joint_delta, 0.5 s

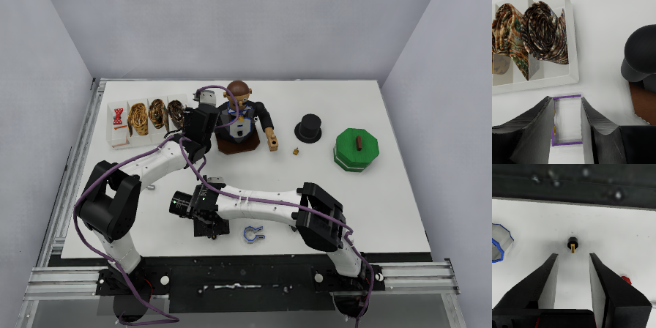R joints 73 119 97 -61 15 68, 128 87 55, 27 3 -96, -8 100 1, 37. L joints -32 101 68 -2 -38 -7, 446 152 137, 87 19 -45, 8 -97 -25, 27. Camera -170 17 962, 50 -3 -87, -2 -100 3

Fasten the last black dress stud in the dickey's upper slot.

R494511445572503494499 L500500500500500500501
